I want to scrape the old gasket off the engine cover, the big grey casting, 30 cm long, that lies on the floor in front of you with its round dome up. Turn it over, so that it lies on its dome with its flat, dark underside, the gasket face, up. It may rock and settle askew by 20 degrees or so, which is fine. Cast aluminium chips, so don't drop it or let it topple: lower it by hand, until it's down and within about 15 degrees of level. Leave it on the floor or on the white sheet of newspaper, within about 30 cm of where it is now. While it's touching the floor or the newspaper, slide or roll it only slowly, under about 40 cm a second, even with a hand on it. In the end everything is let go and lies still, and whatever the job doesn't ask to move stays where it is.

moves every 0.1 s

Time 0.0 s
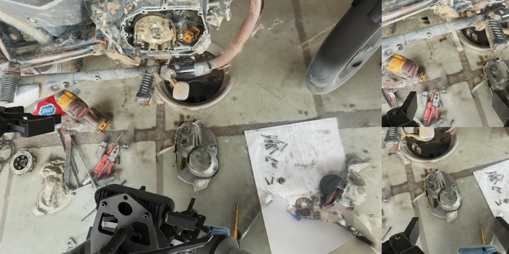C572 R478609253512587548597498477088 L406610296510588547598501478088

L504505501500503497500
L508510501500506494500
L516524502500513487500
L522534503500518482500
L526547502501525475500
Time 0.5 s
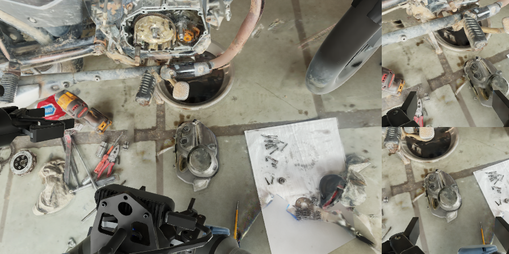C572 R478609253512587548597498477088 L413619296533584543591484461088

L526553500501527472500
R501506501499497499500 L522559496501530469500
R501512502499495499500 L518561493501530469500
R503528504497488498500 L509562489501530469500
R503538505496484497500 L504563486501529469500
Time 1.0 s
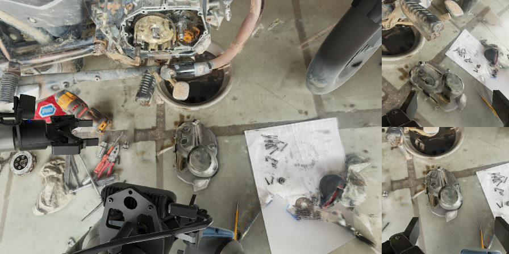C572 R479615254509588547599496487088 L421646293583554515546450427088

R505554508494477495500 L495562482502525469500
R503561510493474494500 L490560479502519469500
R501572514492469493500 L482558477502500480500
R498575516491467493500 L478557477501484492500
R495579519490466493500 L472554477500473500500
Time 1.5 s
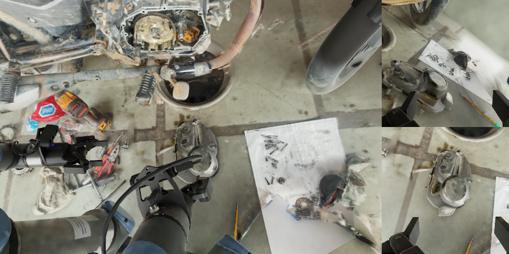C572 R479645260499593538594488533088 L415674284596525511524442422088

R493578520490466493500 L470550477500472500500
R488577522491466493500 L468545476500475500500
R486576523491465493500 L468542477500477500500
R481575525491466493500 L470536479500483500500
R479575526490466492500 L472532480500486500500
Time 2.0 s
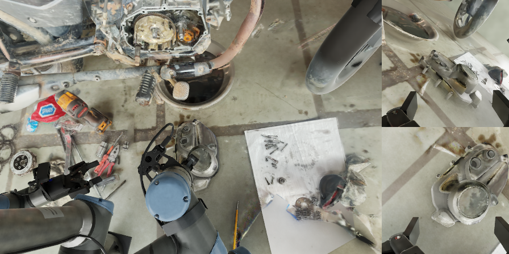C572 R473676270493597523565487575088 L402692274587525543549442435088

R476571527491467493500 L477525483500492500500
R476568527491467493500 L480521486500495500500
R475559527492470494500 L487513491
R475555525492472494500 L491509494
R477544522494477495500 L496504497
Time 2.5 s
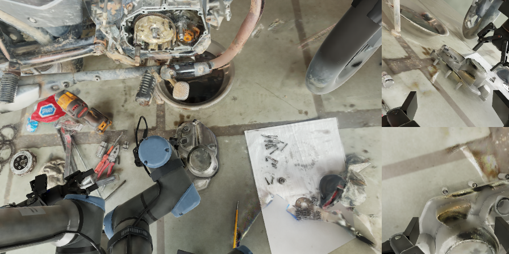C572 R461708283497600505516496599088 L394700269583525550554442439088

R479537519495480496500 L498502499
R486524513497487497500
R490517509497491498500
R496507504499496499500
R498503502
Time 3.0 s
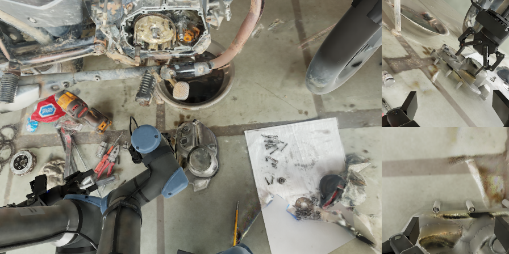C572 R456717288500600500499500600088 L393701268583525550554442439088

hold
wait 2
R499505500
R498509500
R497518500
R497523499
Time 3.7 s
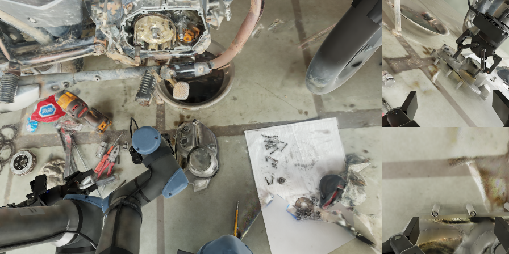C572 R455721288500600501498499600088 L393701268583525550554442439088

R497527499
R498527499
R499526499
R501524499
R504519499
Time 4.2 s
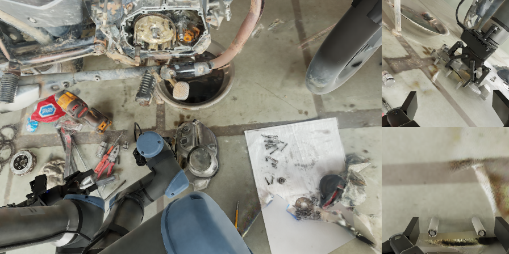C572 R454733287500600501498499600088 L393701268583525550554442439088

R506516500
R507510500500500500460
R506506500500500500460
R504502499500500500460
R503501499499500500460
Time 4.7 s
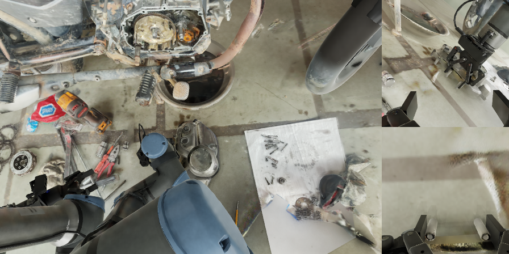C572 R456736288500600501498499600071 L393701268583525550554442439088

R502500499499500500460
R502500499499500500460
hold
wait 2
R496499502500503500490
R493498504500505500490
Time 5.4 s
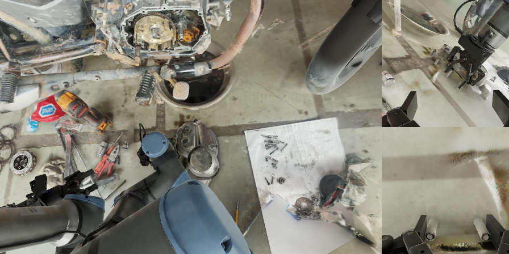C572 R456736288500600500499500600071 L393701268583525550554442439088

R484497509500510500490
R478497513500513500490
R473498518500517500490
R473499520500519500490
R475500522500519500490
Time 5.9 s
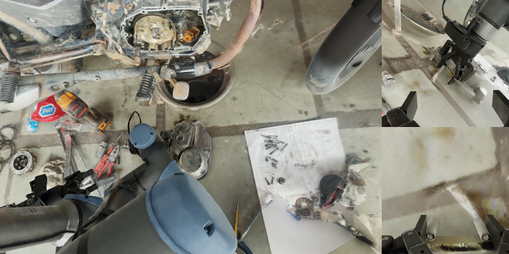C572 R447734294500600500521500598071 L393701268583525550554442439088

R477500522500517500490
R484501517500512500490
R488500512500509500490
R497501506500507500490
R501500504500508500490
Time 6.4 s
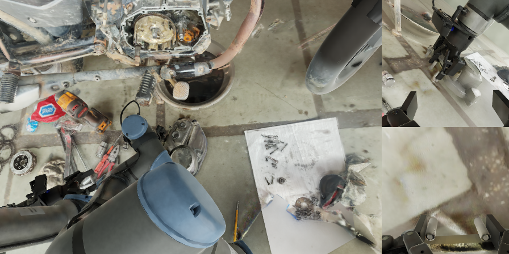C572 R441734301500600500540500592071 L393701268583525550554442439088

R510501503500513500490
R515500504500518500490
R522500504501524500490
R524500503501526500490
R526500501501529500490
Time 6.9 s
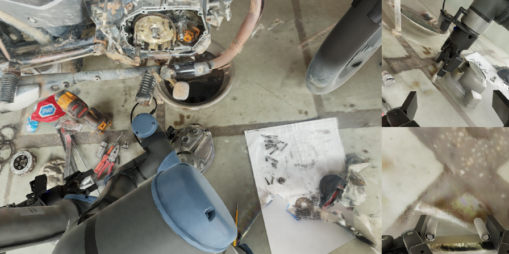C572 R449735302501600500568500573071 L393701268583525550554442439088

R525499499500529500490
R525499496500529500490
R525499494500529500490
R524500491500529500490
R523500490500529500490
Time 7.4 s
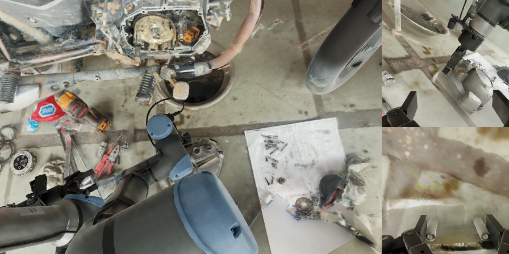C572 R461735299501600499594499534071 L393701268583525550554442439088

R519501489501526501490
R517501489501523501490
R511501491501516500490
R507501494500511500490
R503501498500505500490
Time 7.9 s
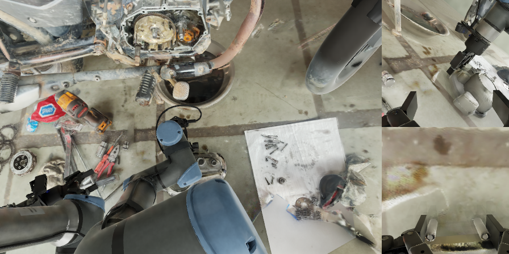C572 R467735295500600500600500506071 L393701268583525550554442439088

hold
hold
hold
hold
R500500500500500500514 L504501502500503500500
R500500501500500500513 L508503504500506500500
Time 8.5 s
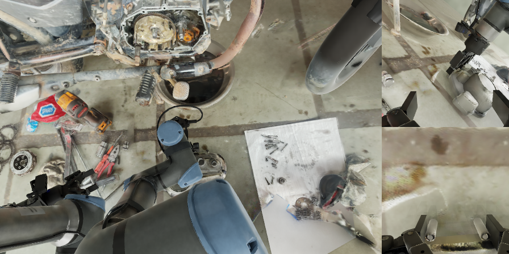C572 R467735295500600500600500505075 L394701269584525548553442438088

R499495503500500500513 L519507508500512500500
R499491505500500500506 L526510511500517500500
R500483507 L535513512500522500500
R502478508 L537514512500524500500
R505477507501500500485 L540515510500525500500
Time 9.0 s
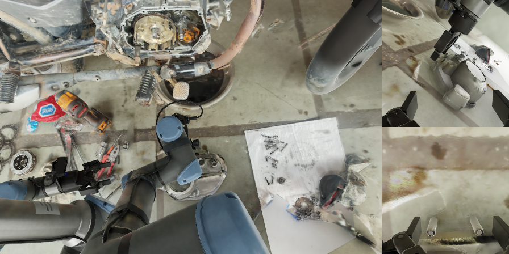C572 R468730297500600499600500505083 L408706273595525521532442425088

R508480505501500500485 L540516509500525500500
R512486502501499500468 L540516505500524500500
R514489501501499500482 L539516503500524500500
R513494500500500500469 L534513500500516500500
R510496499500500500484 L530512499500509500500
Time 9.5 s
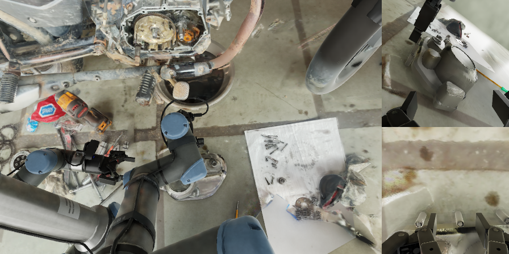C572 R473725297501600499600499505043 L425713275596525488505442418088

R506498499500500500486 L521508499
R503499500 L515506499
L506503499
L503501499
hold
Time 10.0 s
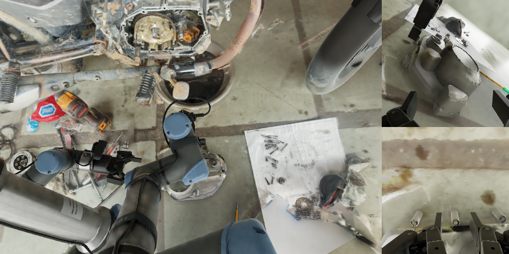C572 R475725297501600499600499505036 L430715275596525487504442418088

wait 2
R500505500
R500511500500499500500
R501520499500498500500
R501523499
R501523496
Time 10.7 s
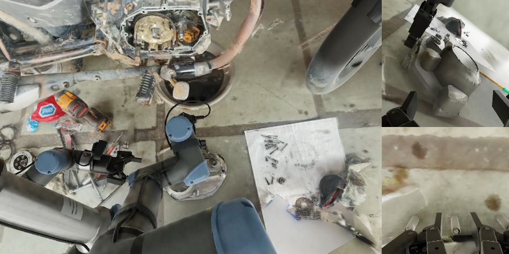C572 R475731297501600500600500507036 L430715275596525487504442418088

R501520494
R500513493500499500465
R500507493500499500465
R500501496500500500468
R500500497500500500485
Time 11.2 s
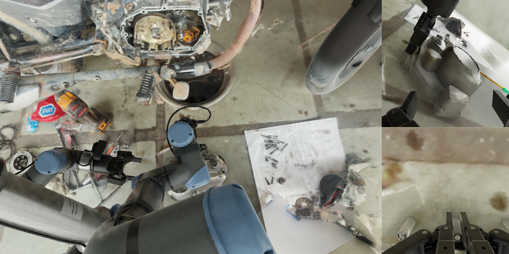C572 R475736295500600500600499508012 L430715275596525487504442418088

R500500499500500500489
R499499499500500500489
R499495500501500500489
R499491500
R500481500505500501490
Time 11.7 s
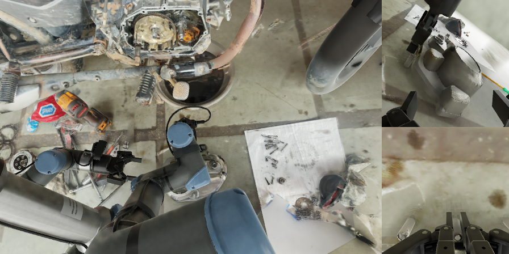C572 R475734294501600501600499507012 L430715275596525487504442418088

R500474501507500501490
R499465502510500501490
R498462503510500501490
R499459502512500501490
R499458502512500501490
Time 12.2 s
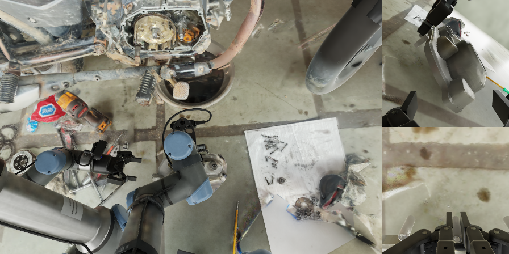C572 R475718294499599516600500507012 L430715275596525487504442418088

R499458502513500501490
R499459503513500501490
R499463502513500501490
R499466502512500501490
R499475502509500501490
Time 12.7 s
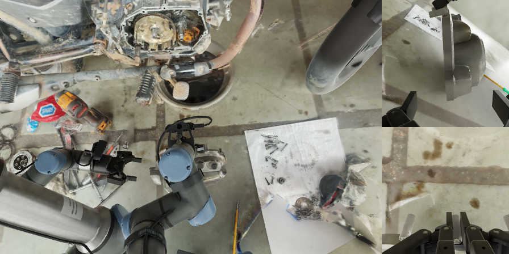C572 R475702295498594534600499507011 L430715275596525487504442418088

R499482502507500501490
R499492502504500501490
R499496501
hold
hold
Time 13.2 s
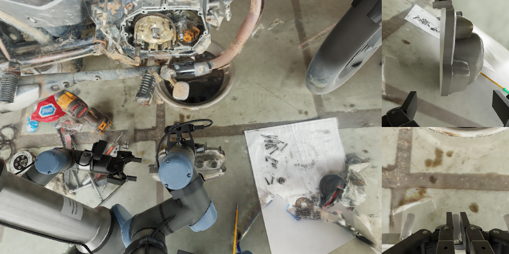C572 R475699295497592539600500507011 L430715275596525487504442418088

hold
L504501499
L509502497
L518503496
L523504495500498500500
L526505495
L525506495
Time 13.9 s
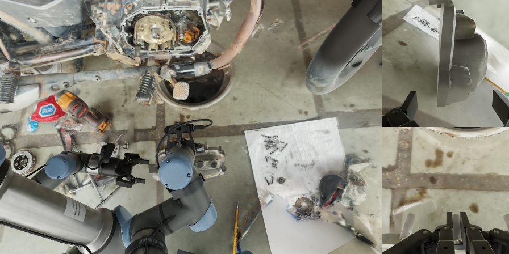C572 R475699295497592539600500507011 L439716273596525488505442418088

L523506496500500500488
L520505496500500500488
L514503498500500500460
L509502499500500500460
L504502500500500500460
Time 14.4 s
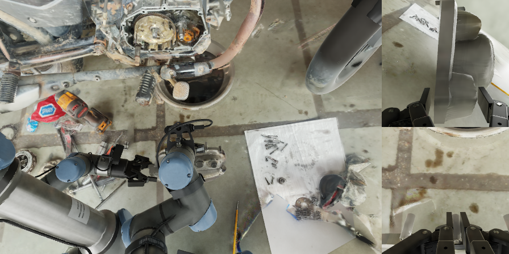C572 R475699295497592539600500507011 L446718272596525489505443418052

L502501499500500500460
L501501499499500499460
L501500499499500499460
L501500499499500500460
hold
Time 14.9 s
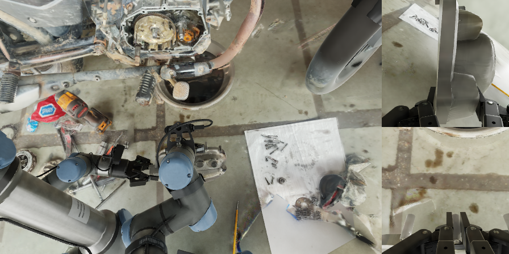C572 R475699295497592539600500507011 L446718272596525488505442419045

hold
R500499500500499500525
R500499500500499500525
R500493500499500500525
R501489499499501500512
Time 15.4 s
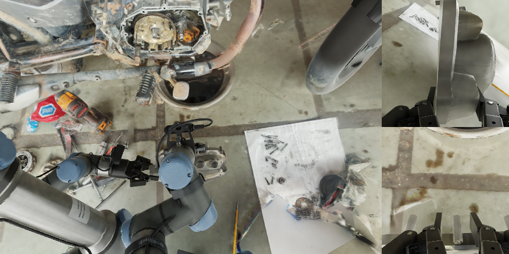C572 R475697295497592539600500507036 L446718272596525488505442419045

R505475498498501502500 L500498501503500501490
R508467496497501503500 L500497501505500501490
R518458493497501503500 L500494501512501504490
R524458489496501503500 L499493502516502506490
R535461485496502503500 L499491502523504508490
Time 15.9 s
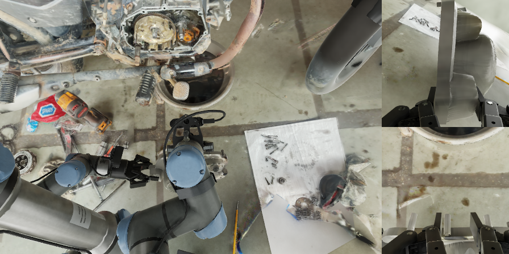C572 R482681292494594534600505505036 L446716272594531491506455411044

R539465483496502504500 L499491503527505508490
R545472480496502504500 L499492503532506509490
R546476479496501504500 L499493504533507509490
R547482479496502504500 L499496504535509508490
R546484480496502503500 L499497504536510506490
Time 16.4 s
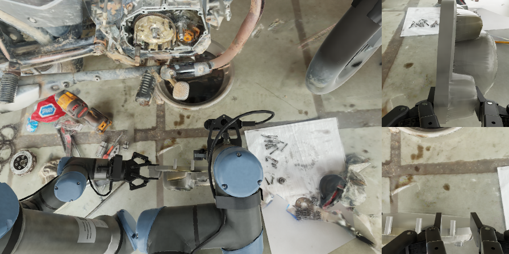C572 R502669283489595529599511502036 L446713273589546499497504400045

R541488482497501503500 L499499504536511504490
R536490484497501502500 L499499505536512502490
R525495488 L500500504535513501490
R518497492498501501500 L500500504535514499490
R508500496 L499501503534514498490
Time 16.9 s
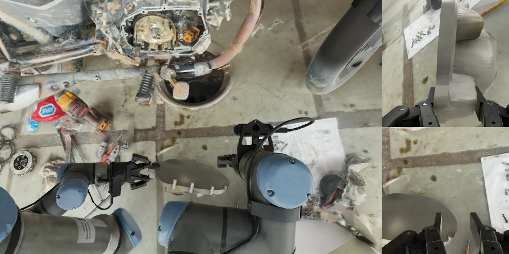C572 R515666278487596526599514499036 L447713274589545507478556420045

R504500498 L499502503534515497490
L499503503534514495490
L500503504533514494490
L500503504532513492490
L500504503530513492490
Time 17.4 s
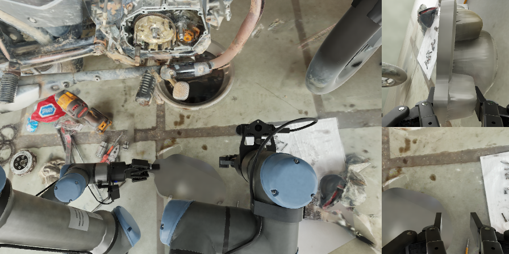C572 R515666277486596525599514499036 L447714275594533507471590466045

L500505502527512490490
L500506502526511490490
L500505501523509491490
L500505501521508492490
L500500500500500500490
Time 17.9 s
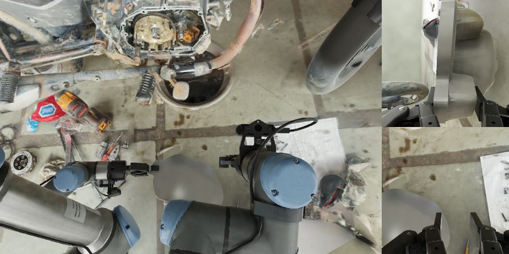C572 R516666277486596525599514500036 L446716275598522503478597494045

L500500500500500500490
L500496499490496504490
hold
hold
hold
